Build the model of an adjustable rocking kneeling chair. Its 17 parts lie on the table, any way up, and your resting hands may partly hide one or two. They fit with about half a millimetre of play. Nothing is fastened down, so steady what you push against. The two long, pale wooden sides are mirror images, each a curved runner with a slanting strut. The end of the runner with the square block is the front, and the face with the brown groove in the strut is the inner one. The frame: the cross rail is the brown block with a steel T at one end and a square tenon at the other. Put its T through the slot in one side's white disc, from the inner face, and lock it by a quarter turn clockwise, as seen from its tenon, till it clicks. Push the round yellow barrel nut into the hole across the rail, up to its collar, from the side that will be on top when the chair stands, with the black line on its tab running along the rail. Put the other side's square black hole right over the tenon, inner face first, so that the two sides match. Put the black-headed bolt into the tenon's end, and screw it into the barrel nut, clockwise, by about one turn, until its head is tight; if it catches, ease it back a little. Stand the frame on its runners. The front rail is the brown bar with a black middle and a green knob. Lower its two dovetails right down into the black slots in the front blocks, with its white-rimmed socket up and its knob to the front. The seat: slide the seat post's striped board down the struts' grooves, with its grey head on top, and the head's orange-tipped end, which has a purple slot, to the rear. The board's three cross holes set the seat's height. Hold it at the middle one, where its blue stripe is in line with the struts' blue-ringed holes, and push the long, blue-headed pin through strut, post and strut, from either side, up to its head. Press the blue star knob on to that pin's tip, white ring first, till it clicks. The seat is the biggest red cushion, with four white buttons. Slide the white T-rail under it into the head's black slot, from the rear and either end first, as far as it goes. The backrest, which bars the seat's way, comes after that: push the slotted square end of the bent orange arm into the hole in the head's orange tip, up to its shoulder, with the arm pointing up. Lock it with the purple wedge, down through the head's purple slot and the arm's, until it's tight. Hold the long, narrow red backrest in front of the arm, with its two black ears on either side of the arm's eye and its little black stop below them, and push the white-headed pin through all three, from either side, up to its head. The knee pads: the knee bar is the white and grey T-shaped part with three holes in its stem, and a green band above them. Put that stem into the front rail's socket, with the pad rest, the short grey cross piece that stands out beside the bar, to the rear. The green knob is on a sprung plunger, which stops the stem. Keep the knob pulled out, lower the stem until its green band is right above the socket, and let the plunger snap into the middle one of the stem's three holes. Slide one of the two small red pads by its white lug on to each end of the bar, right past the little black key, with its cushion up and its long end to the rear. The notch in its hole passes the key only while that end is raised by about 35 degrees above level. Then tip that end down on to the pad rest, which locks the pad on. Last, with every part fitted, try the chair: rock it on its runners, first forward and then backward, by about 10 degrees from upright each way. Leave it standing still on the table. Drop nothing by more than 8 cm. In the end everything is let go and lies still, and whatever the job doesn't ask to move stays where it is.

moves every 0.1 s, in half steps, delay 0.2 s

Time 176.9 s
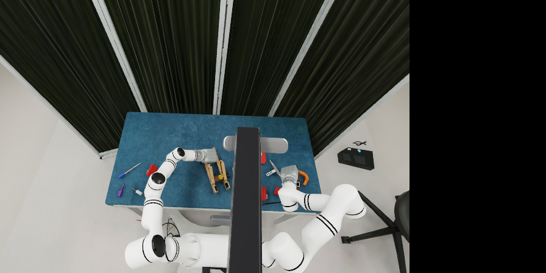C561 R609783332530589466504534594018e619682287 L505814371474596497592526529016e453721313

R428496507492460496490
R428496507492462496490
R428496507492462498490
R428496505492460498490
R430496505492460498490
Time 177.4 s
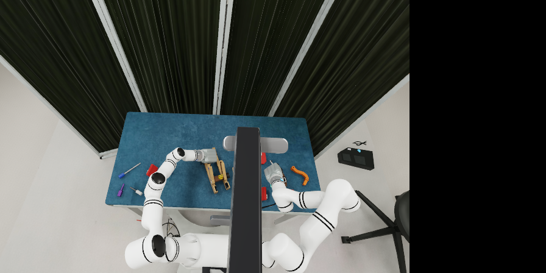C561 R591782334543586472474542587018e614679291 L505814371474596497592526529016e453721313

R432494505492462496490
R436494501494462496490e465476520
R438494499496462494490
R440494495496462492490
R439494491496462492490
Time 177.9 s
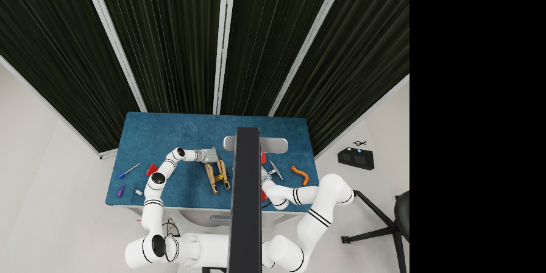C561 R575782334555582483448549570019e607675295 L505814371474596497592526529016e453721313

R441496485496460492490
R441496485496460492490
R441496485496462492490
R441496485496462492490
R443496487498460492490
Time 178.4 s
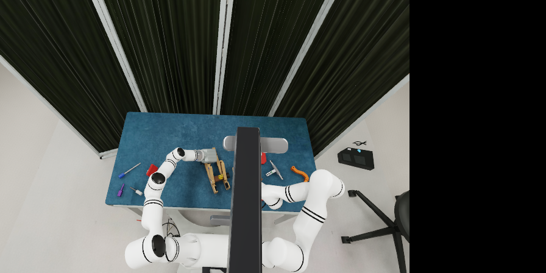C561 R561781332563577501432556548019e598671299 L505814371474596497592526529016e453721313

R443496487498462492490
R443496487498462492490
R441496487496462492490
R443496487496462492490
R441494489496462492490
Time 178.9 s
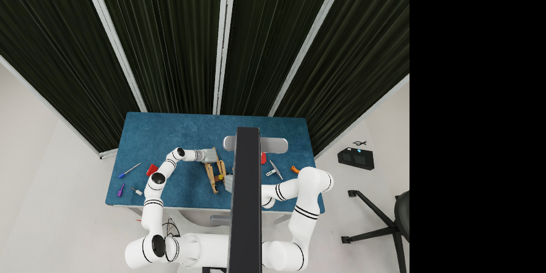C561 R547780328566573521424562521019e588668301 L505814371474596497592526529016e453721313

R443506487498462492490
R445518485498462492490
R457538484498466492490
R467546488498474494490
R477544489498482494490
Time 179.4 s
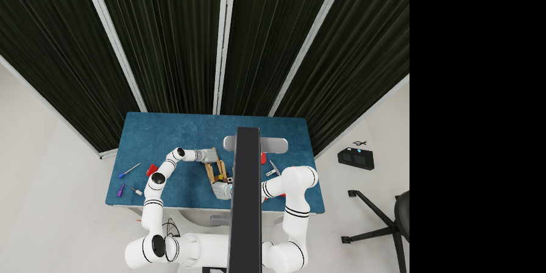C561 R534783325561569540427568494019e576666303 L505814371474596497592526529016e453721313

R482536491500486496490
R486524495500488498490
R490520496500492500490e484516507
R494518500e484514507
R494516500502494498490
